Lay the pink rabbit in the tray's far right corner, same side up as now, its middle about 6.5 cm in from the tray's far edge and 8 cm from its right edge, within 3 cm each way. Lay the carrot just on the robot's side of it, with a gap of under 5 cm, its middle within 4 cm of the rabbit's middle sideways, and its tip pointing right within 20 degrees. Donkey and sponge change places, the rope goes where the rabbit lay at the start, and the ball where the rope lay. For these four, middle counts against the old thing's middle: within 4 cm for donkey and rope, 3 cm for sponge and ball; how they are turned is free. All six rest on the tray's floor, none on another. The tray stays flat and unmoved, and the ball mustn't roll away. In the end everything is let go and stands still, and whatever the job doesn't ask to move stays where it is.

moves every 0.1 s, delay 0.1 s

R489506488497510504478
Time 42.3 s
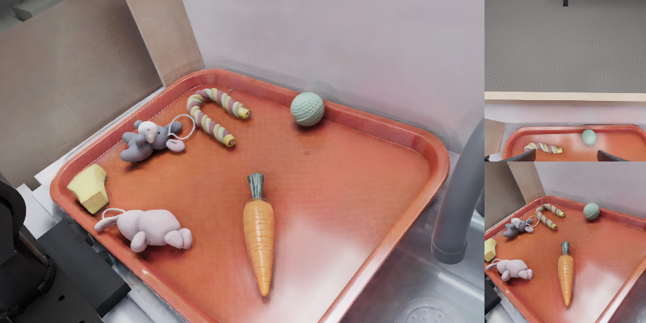C541 R486532367551570550570500429068

R478511475494519507478
R467520459489532509489
R460532445484541512509
R456546438479547515500
R455555435475549518500
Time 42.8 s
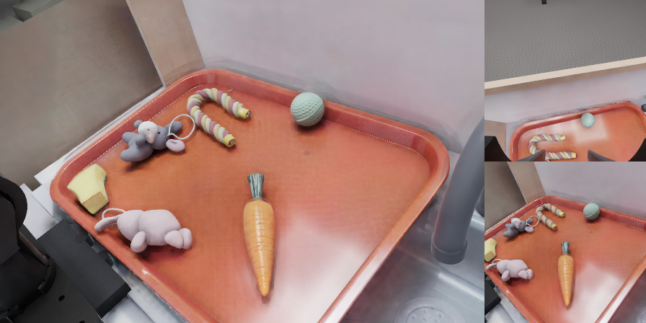C541 R476533360558575532547500412050

R454553436476549518500
R453549437477548517500
R449549442479546520500
R445548447482544523500
R449547449485542522500
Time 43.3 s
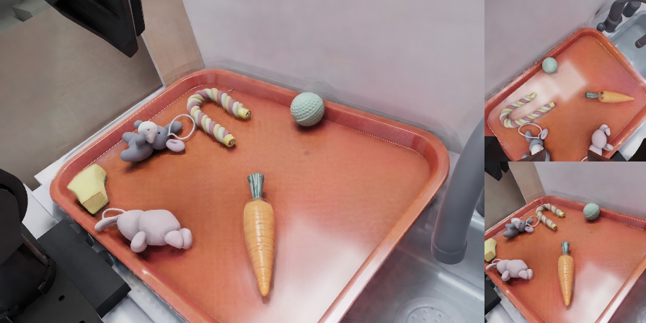C541 R459548344545589490498489401050

R452545451488541521500
R462545464494535518500
R473543477500529514500
R486535480496516507500
R497528479492505503500
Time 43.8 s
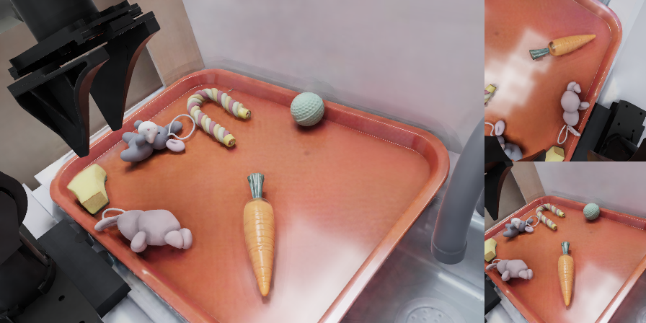C541 R448563331520593470464478409050

R502518484492501501500
R502513487493500500500
R501509489493499500500
R499509489493499501500
R498509488493499502500
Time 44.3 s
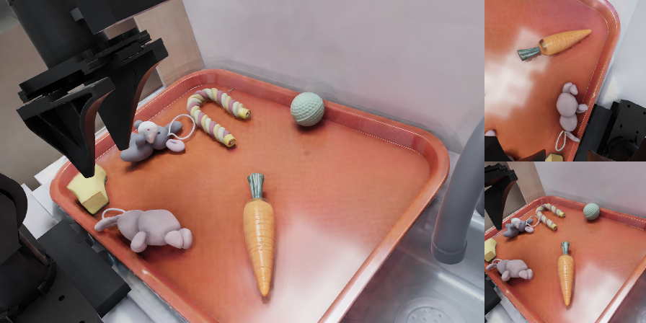C541 R449566330521593469463478410050

R497508488493500502500
R497507489493500502500
R499503493496500501500
R500501496
R500500498
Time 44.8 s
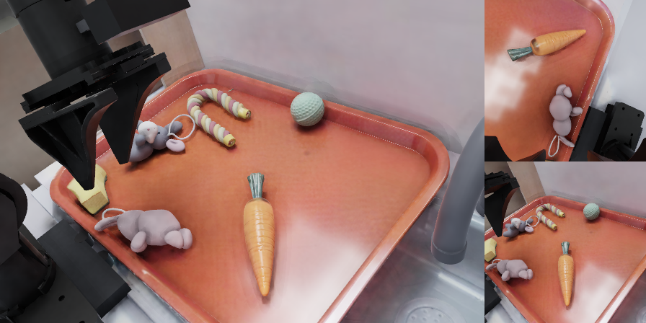C541 R448568328520591464464472411050

hold
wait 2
R502507503501499499500
R505514505503498498500
R507527503503498498500
R510535502504498497500
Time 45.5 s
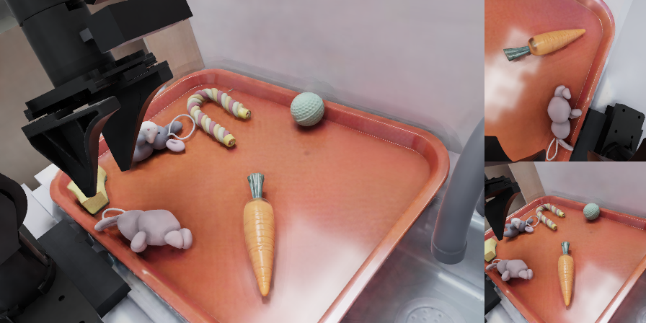C541 R448573326519591463465471411050

R509534499503498498500
R509529499503499498500
R508519501502499498500
R505513501
R504506503
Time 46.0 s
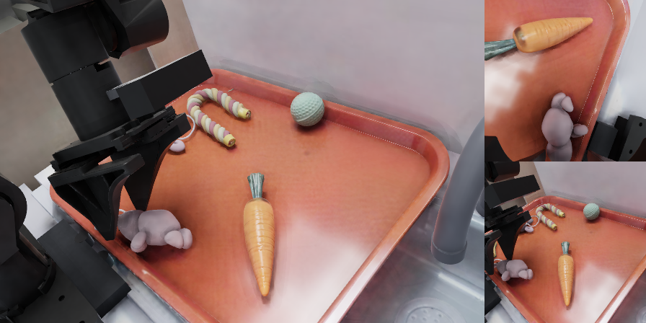C541 R448583323518591462465470411050

R504503503
R504500504
R504500504
R503500503
R503499503
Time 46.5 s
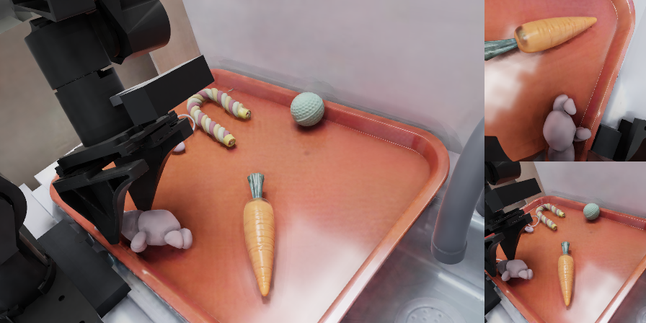C541 R449583323519591463465471411050

R502499502
R502499502
R501499502
R501499501
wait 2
R501499501500501500460
R501499501500501500460
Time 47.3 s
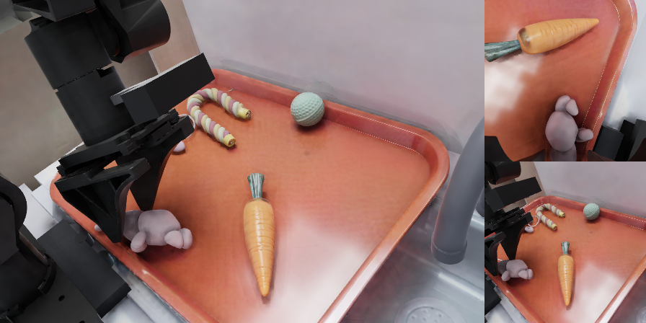C541 R449583324520591464465472411028

R500500501500501500473
R500500501500500500492
R500500501500500500492
R500500501500500500492
R503484502500499500490
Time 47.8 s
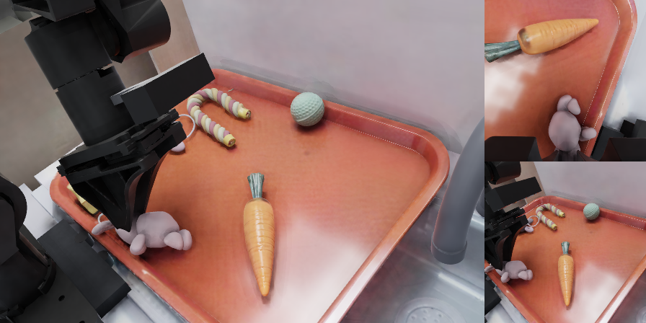C541 R449583324520591464465472411018

R506469504501498499490
R524459509503483497490
R535457508502469496490
R538467506500454498490
R537476506499444501490
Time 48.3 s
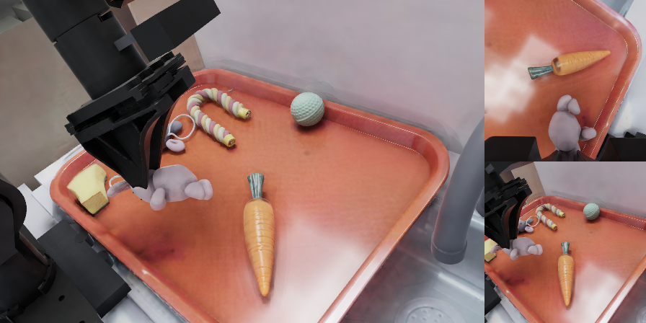C541 R459571329531592475482479404018

R543484509498437501490
R549488514498434500490
R553490519500432497490
R555491521500431496490
R554495521500433495490
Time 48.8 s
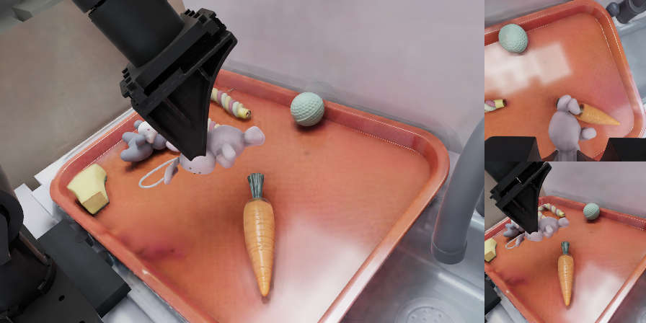C541 R477567329540591500555476420018

R553496522501435495490
R551498522502437494490
R550499521502438494490
R549502521502440494490
R548505520502441494490
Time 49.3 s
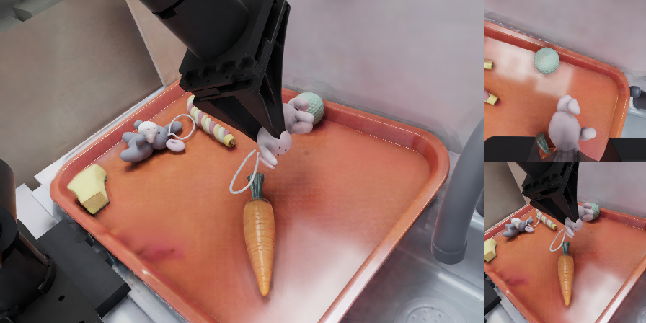C541 R494569331534591523590474466018

R538511517503446498490
R527515513503451501490
R522517512503458501490
R517518512503464502490
R519517514504472499490
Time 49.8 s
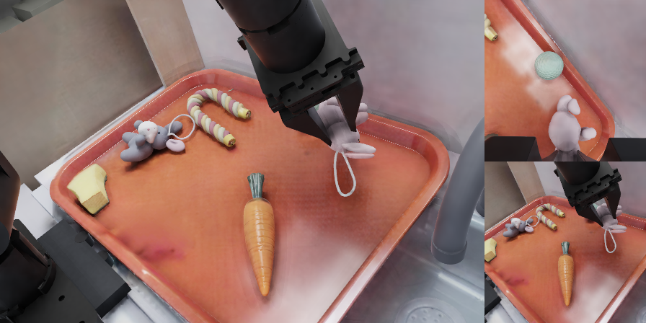C541 R508575332519591537595474516018

R523516515506479496490
R510521505502487499490
R499525495497494502490
R496519495497497502490
R495515496498498502490
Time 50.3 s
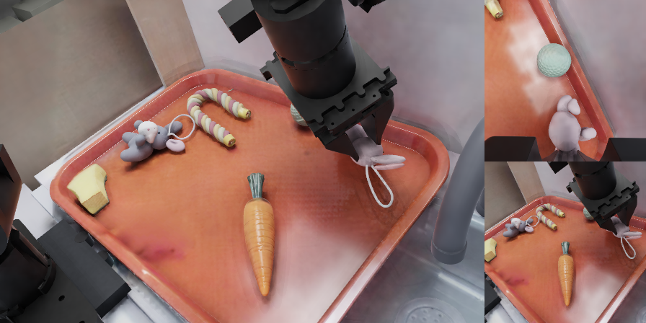C541 R512581333514591539592473530018

R495513497499499503490
R496511498
R495511498
R496510498
R496509498
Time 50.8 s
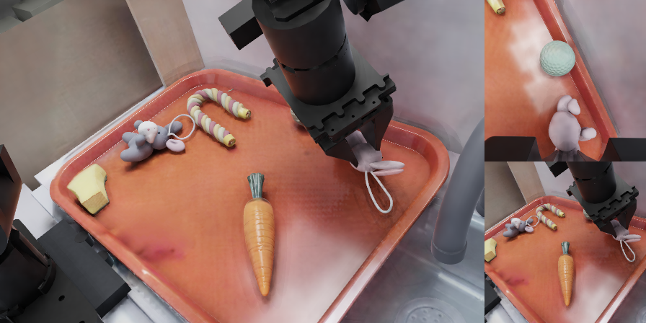C541 R511583332512591539592475531018

R497506499
R498503500
hold
hold
hold
R499500501500500500534
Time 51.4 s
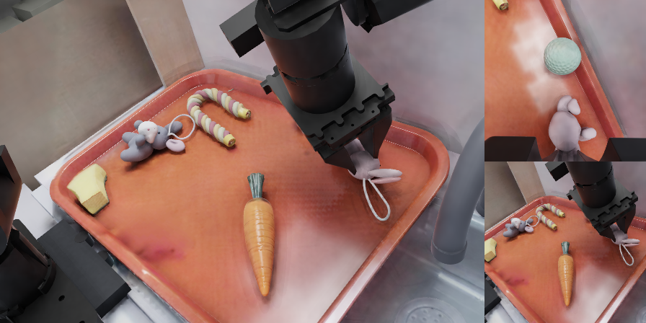C541 R511584332511592538592476531021

R499500500500500500534
R499499500500500500527
R500498500500500500505
R502482501500500498500
R505465502
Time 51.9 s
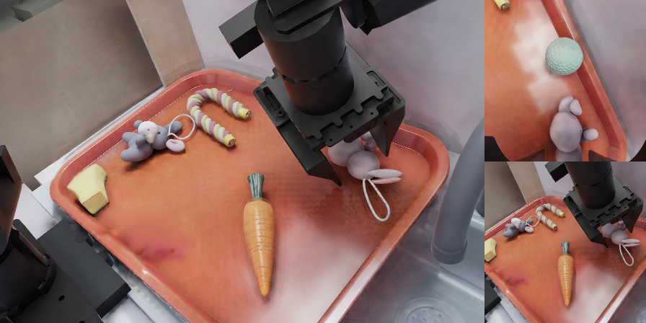C541 R510584332511592538592477531051

R491448500495504500500
R478433498491508502500
R451444485481516508500
R429465473472523515500
R421485463468529519500
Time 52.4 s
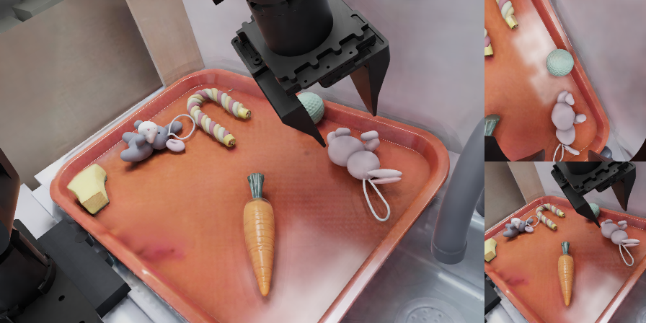C541 R503568331512596525595481526051

R422493459466532519500
R435503464470529516500
R448510473476525513500
R474514482486514506500
R494517489493505501500
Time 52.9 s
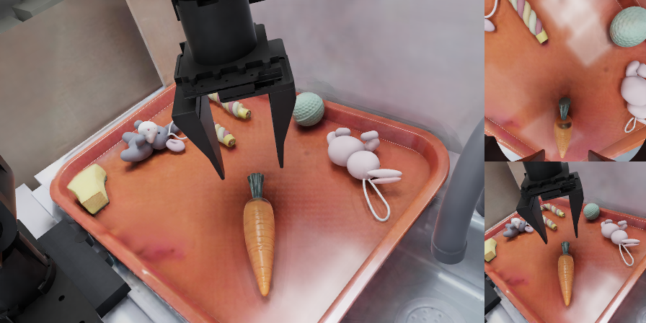C541 R482572321494599491600506501051

R502510494497501499500
R507504499500500497500
R507500501500500496500
R505499500
R503499500
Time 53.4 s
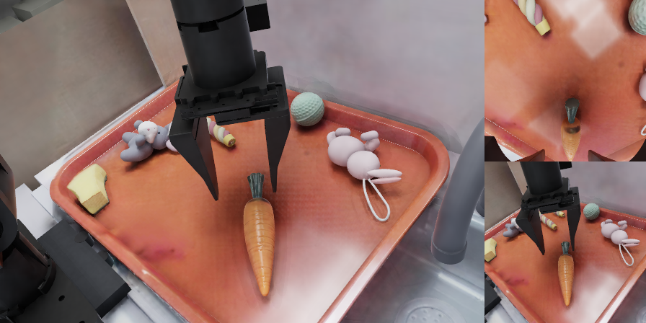C541 R482574320495599490600505500051

R502498500
R502498500
hold
hold
R504504500501500498500
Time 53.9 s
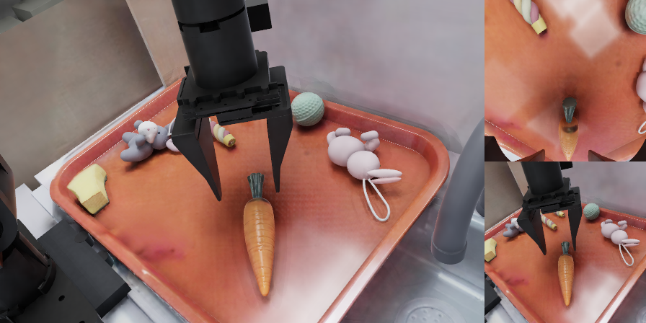C541 R483574320496599489600504500051

R508509499501500496500
R508519497500500497500
R507527495
R504529495
R501527495
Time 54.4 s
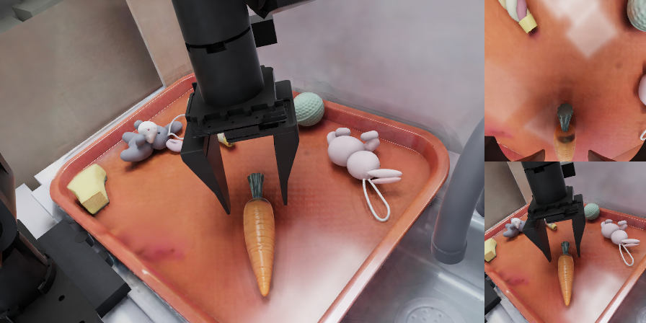C541 R483582318497599489600503500051

R501518497500500500500
R502512498500500501500
R502508499
R501505499
R500503499
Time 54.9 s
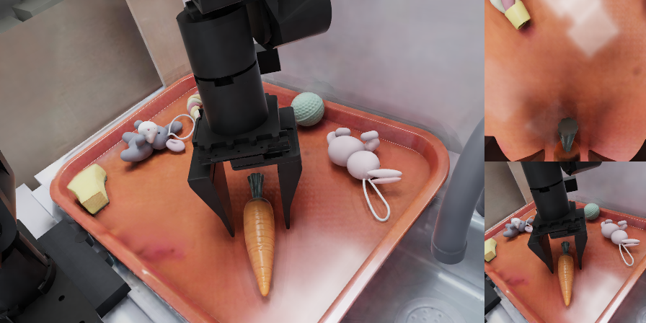C541 R483586318498599489600502500051

R499503498
R499503498
R499503498
R499502498
R499502499
hold
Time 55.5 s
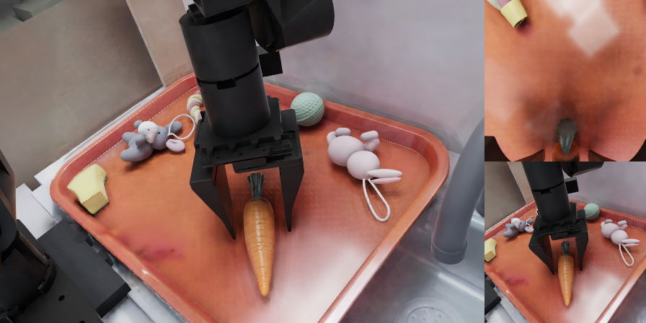C541 R483586318497599488600503500051

hold
hold
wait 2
R500500501500500500463
R500500501500500500463
R500500500500500500477
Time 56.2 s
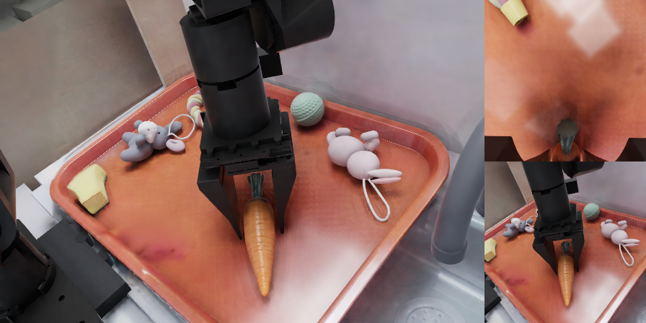C541 R483586317496599488600504500023

R500500501500500500491
R500500501500500500493
R500500500500500500493
R500500500500500500493
R503484505500497499490
R506468509501494498490
R514460513500479498490
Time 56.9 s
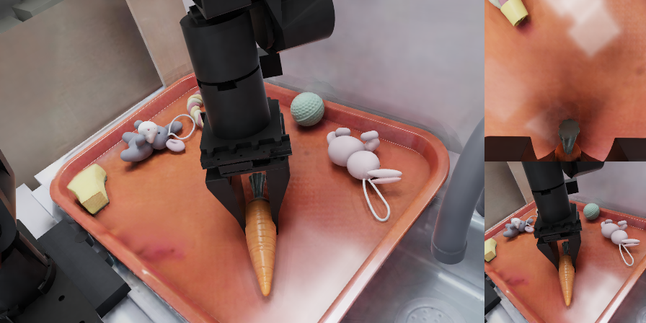C541 R484584318497599488600504503022

R521456517501465498490
R529469521500456497490
R534484522500452496490
R526500517499455498490
R518511513498459500490
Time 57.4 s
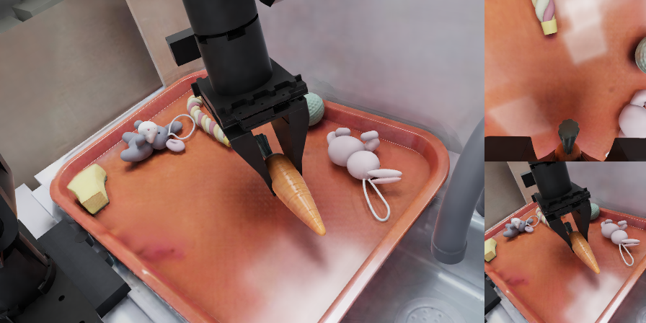C541 R492578324503600491589501545022

R514518512498468499490
R509523510498476500490
R507518505499486500490
R507512499499494499490
R506505498500498498490
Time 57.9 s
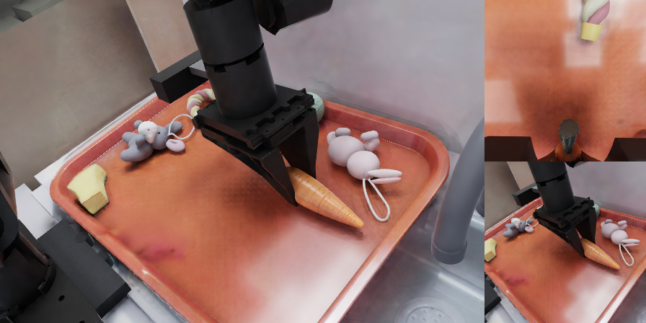C541 R495586327503599490574504567022

R504502499
R503501499
R502501499
R502501499
R502501499
R502501499
hold
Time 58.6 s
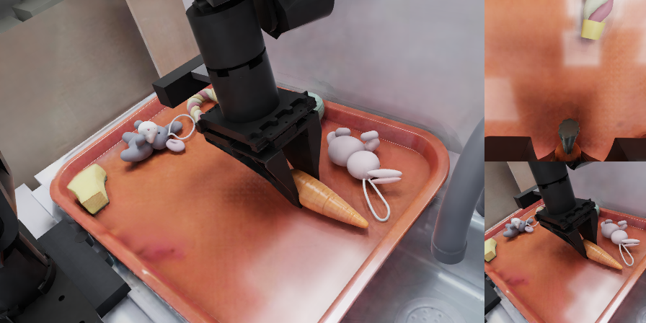C541 R495586326504599490574504568022

hold
hold
hold
R501500500500500500527
R501500500500500500527
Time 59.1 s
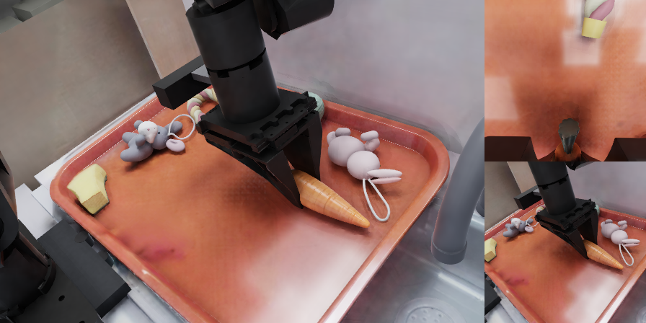C541 R495586326505599490573503568028

R500499500500500500520
R499498500
R501481502500500500500
R504465503501500499500
R491444511506507503500
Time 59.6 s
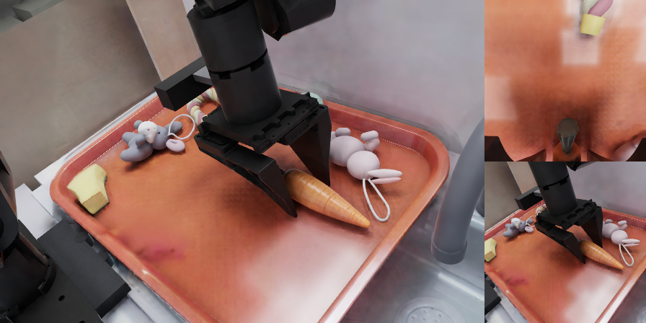C541 R496586326504599489573504568048

R478427519511515506500
R460430525515529511500
R443443526517540516500
R429466524516548520500
R424478522514554521500
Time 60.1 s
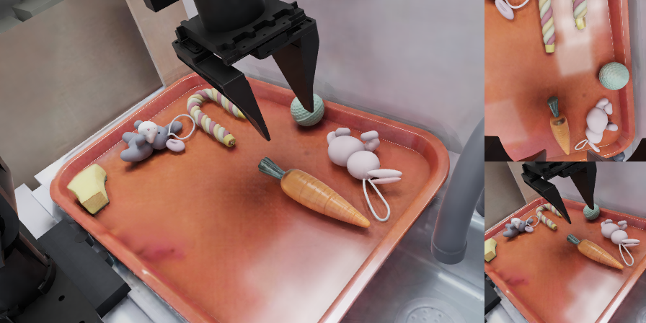C541 R490565334500600505591498542048

R435482529515557514500
R447483536516559507500
R453487532512560502500
R460488529509560498500
R461491528506560497500
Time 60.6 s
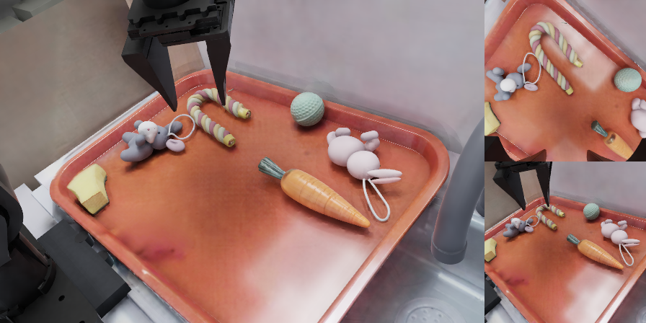C541 R468561345501598519596504473048

R461492528504560497500
R461498528501559499500
R461502528499559501500
R459505523495557503500
R456507517492554506500
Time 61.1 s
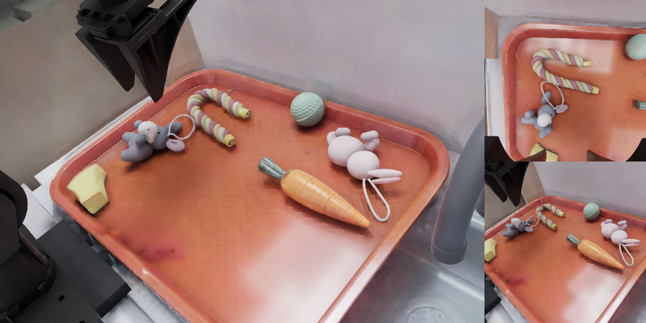C541 R453562355511599514567503426048

R463516520495545507500
R471522524498536506500
R486523512498522503500
R499521503498510500500
R504511500500505499500
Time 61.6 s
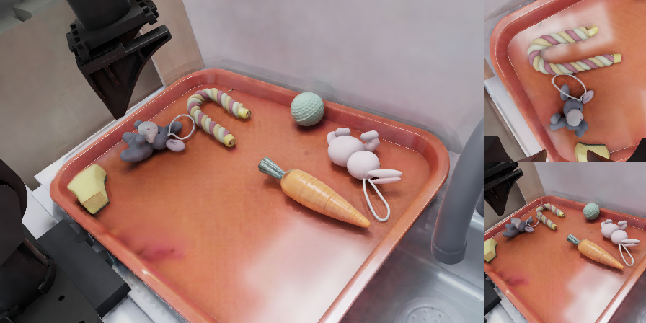C541 R443570360507600504537501407048

R504504501501503498500
R504500503501502498500
R503499502
R502499501
R502499500
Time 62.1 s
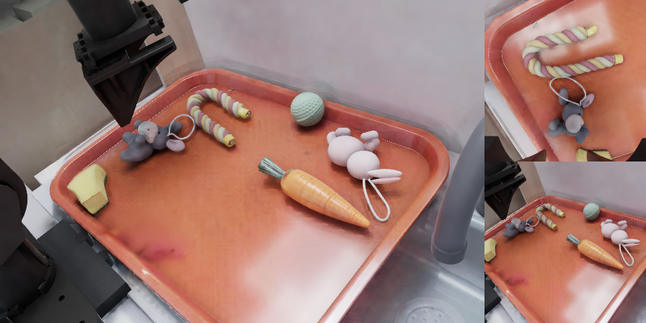C541 R443572360507600504537501407048

hold
hold
hold
hold
hold
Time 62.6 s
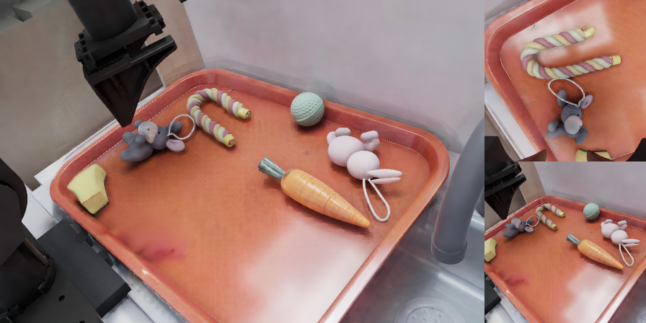C541 R444572360508600504536501407048

hold
hold
hold
R501500502501500499526
R502502503501499499526
R504507504501498498515
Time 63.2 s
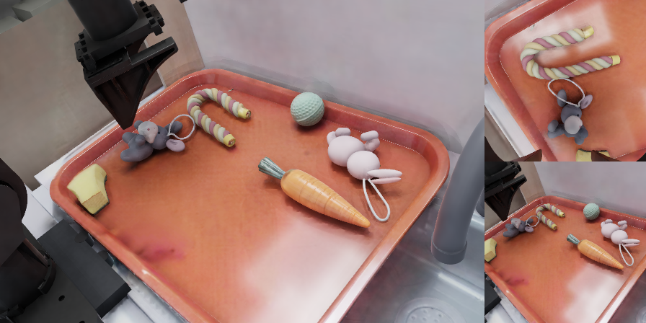C541 R444572360508600504535501406076

R505513505502497497500
R505521505502497497500
R504528503501496498500
R503531501500497499500
R503531501500497499500
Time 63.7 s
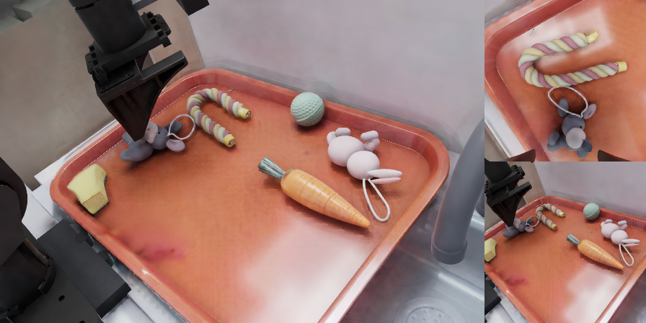C541 R445579361510599504536500407074

R502524499500497500500
R501517497499497500500
R501510498
R500506499
R500505498
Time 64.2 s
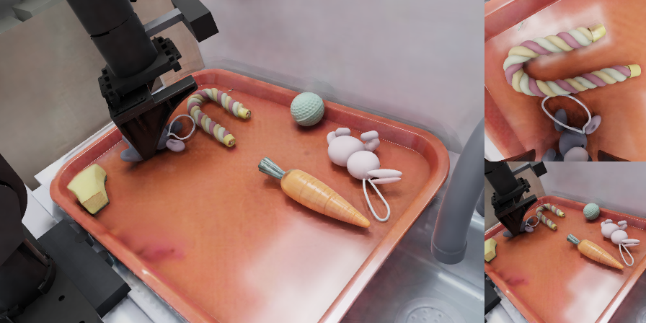C541 R445584361510599504536500407074

R499505497
R499505497
R499505496
R499504496
R500502498
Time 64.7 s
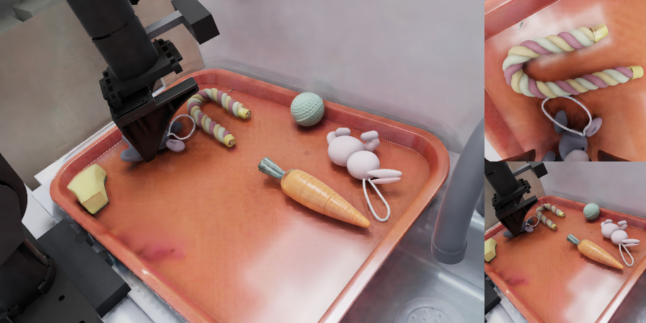C541 R445585360510599503537499407074

hold
hold
hold
hold
hold
R500500500500501500460
